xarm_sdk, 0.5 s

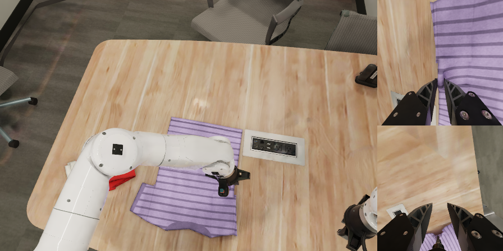R 294 -439 236, 0 0 -100, -94 34 0, 33. L 405 -143 64, 2 -29 -96, -5 96 -29, 12. Camera 90 -53 1054, 45 10 -89, 21 -98 0
right.set_servo_cartesian([293.5, -439.5, 236.1, 179.9, 0.1, -109.9])
right.set_gripper_position(340)
left.set_servo_cartesian([404.7, -143.5, 64.3, -163.2, 0.2, -177.0])
left.set_gripper_position(120)

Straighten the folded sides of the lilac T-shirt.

right.set_servo_cartesian([293.7, -439.6, 236.2, 179.9, 0.1, -109.9])
right.set_gripper_position(352)
left.set_servo_cartesian([401.2, -65.1, 89.0, -146.9, 0.0, -176.6])
left.set_gripper_position(0)
